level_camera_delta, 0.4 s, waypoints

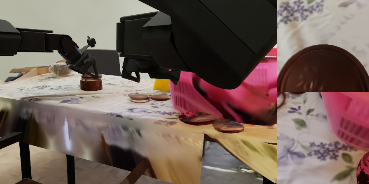R 49 136 790, 26 65 72, 94 0 -34, 100. L -190 187 1205, 52 75 40, 61 0 -79, 81. Camera 250, 0 21 98, 100 0 0

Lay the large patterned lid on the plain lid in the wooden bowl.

R500500500500500500501 L500501499500501500516
